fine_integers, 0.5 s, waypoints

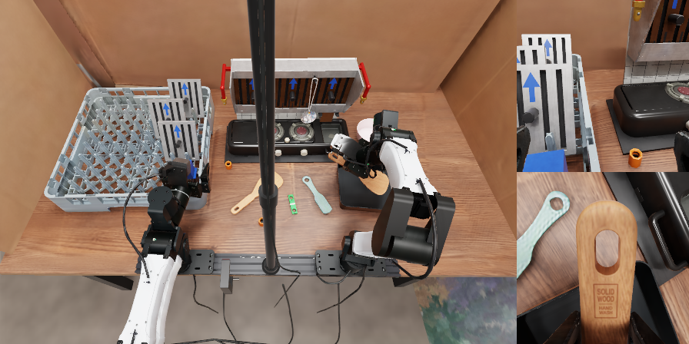R 276 -260 146, 36 19 -91, 86 -46 24, 26. L 242 214 194, 98 -19 -8, -18 -98 2, 88. Camera -196 12 880, 52 1 -86, 1 -100 -1
27633,-26029,14602,25741,16228,6504,2568,24228,21401,19412,22047,-1868,20303,8760

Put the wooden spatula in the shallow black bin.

23115,-34660,9445,23341,21494,438,0,24227,21402,19427,22045,-1870,20308,8760
